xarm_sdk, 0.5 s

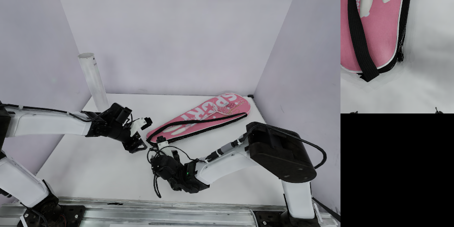R 226 45 67, 82 37 -44, -41 91 0, 66. L 277 135 92, 32 -51 -79, -84 -53 0, 69. Camera -177 1 658, 75 1 -66, 3 -100 1
right.set_servo_cartesian([226.3, 44.7, 67.5, 179.4, 64.2, -156.7])
right.set_gripper_position(601)
left.set_servo_cartesian([276.9, 134.9, 92.4, 179.9, -37.5, -57.6])
left.set_gripper_position(632)

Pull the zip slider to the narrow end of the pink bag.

finish()
